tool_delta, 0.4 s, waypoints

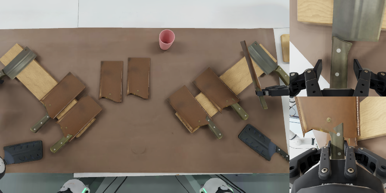R 522 716 102, -88 47 -9, 43 86 28, 32. L -793 827 198, 9 99 10, 79 0 -62, 63. Camera 860, 0 99 12, 100 0 0

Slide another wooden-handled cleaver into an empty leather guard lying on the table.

R492532486498493502469 L501500501499500499499
